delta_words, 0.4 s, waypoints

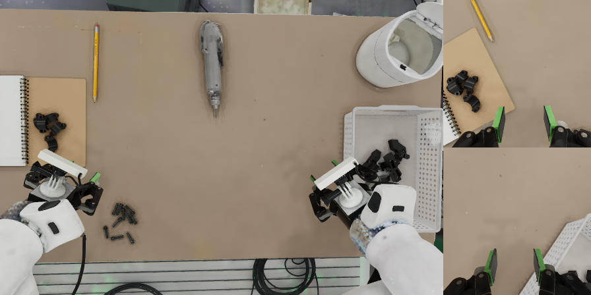R 264 690 -88, -15 90 42, 78 -15 61, 52. L -256 715 -85, 15 91 38, 89 5 -45, 53. Camera 803, 6 100 -5, 100 -6 0

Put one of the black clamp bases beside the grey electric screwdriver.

R right 116 up 3 near 17 tipnear 13 ccw 4 tipright 6 close 21 L left 56 up 1 away 22 tipnear 14 ccw 20 tipright 1 close 21
